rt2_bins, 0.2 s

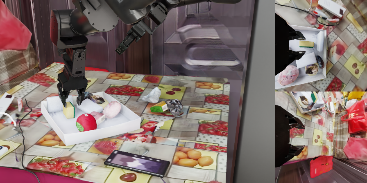R 416 -271 163, 67 9 -74, 14 -99 0, 66. L 472 102 61, 20 -23 -95, -74 -67 0, 43. Camera -21 1116 510, 23 -91 -35, -97 -25 1

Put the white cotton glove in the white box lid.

0 128 128 128 128 128 128 96 101 112 153 129 130 116 142
